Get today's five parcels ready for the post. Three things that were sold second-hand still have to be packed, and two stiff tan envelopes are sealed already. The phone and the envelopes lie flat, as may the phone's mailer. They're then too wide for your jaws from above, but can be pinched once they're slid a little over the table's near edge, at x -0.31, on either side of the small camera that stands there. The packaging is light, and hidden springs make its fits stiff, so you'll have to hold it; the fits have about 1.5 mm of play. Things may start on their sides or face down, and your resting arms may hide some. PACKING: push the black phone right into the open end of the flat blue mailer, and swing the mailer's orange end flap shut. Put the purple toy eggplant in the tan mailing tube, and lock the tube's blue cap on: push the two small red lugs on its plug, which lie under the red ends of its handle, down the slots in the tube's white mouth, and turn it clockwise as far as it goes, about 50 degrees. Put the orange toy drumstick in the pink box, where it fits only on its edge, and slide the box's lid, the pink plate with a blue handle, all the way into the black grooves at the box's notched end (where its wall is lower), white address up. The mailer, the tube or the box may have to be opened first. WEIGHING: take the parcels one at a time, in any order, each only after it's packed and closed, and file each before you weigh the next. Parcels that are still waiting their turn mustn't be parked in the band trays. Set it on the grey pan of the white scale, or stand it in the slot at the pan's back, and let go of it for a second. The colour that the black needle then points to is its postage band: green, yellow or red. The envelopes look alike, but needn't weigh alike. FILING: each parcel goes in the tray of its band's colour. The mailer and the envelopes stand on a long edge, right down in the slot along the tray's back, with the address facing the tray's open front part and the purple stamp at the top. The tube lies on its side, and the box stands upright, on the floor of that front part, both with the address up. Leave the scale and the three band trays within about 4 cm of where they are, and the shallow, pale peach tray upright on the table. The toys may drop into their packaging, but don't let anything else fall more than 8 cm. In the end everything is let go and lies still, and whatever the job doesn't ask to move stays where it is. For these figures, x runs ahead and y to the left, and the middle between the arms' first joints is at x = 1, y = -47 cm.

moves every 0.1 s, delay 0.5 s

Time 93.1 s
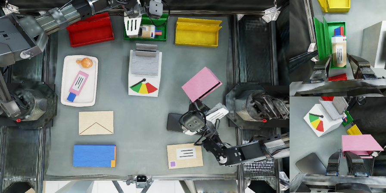C586 R547646260477560577559446560005 L497668336529596498497499400057

R488492484498483487496
R488493485498485489496 L498487500
R489494487498487490496 L497470501
R490495490498490492496 L498464500
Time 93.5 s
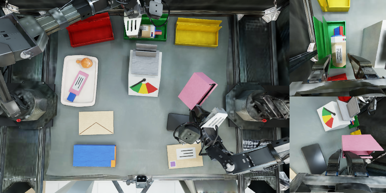C586 R545643254474566570534438571005 L497668336529596498497499400060

R490496491499489492496 L490460496501498500500
R488497491499488491496 L480461488501496503500
R489498493499490492496 L481468487501497503500
R490500495499492493496 L477480483500497505500
